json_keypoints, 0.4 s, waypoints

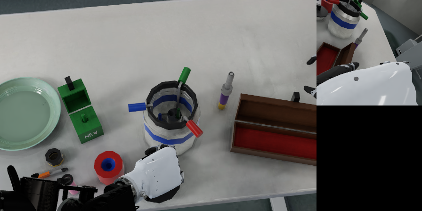R 504 -292 173, 42 80 -42, 83 -15 54, 44, tips -27 111 189, -31 177 207, -38 125 157, -59 130 148, -79 136 140. L 347 44 59, 29 6 -96, 28 -96 2, 50, tips 9 107 196, 10 189 202, 23 127 151, 45 133 145, 66 138 140. Camera 82 64 888, 47 -4 -88, -8 -100 0
{"right": {"points": [453.2, -388.4, 222.9, 477.3, -287.1, 155.2, 530.6, -297.0, 189.8], "thumb": [-27.0, 110.6, 188.6], "index": [-31.4, 176.7, 207.2], "middle": [-38.3, 124.9, 157.1], "ring": [-58.6, 130.4, 148.4], "little": [-79.0, 136.5, 140.3]}, "left": {"points": [312.7, 36.8, 173.3, 357.3, 10.8, 59.5, 337.6, 77.5, 57.8], "thumb": [9.1, 107.4, 196.5], "index": [10.1, 189.4, 202.1], "middle": [22.9, 127.1, 150.6], "ring": [44.5, 132.9, 145.4], "little": [65.9, 137.7, 140.3]}}

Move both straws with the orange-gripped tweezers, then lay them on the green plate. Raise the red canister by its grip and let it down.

{"right": {"points": [453.2, -388.6, 222.7, 477.2, -287.3, 155.0, 530.1, -297.0, 189.4], "thumb": [-27.0, 110.5, 188.6]}, "left": {"points": [312.9, 36.4, 199.1, 359.5, 8.0, 85.7, 338.4, 80.8, 84.2], "thumb": [9.2, 107.8, 196.5], "index": [10.2, 188.9, 202.2]}}
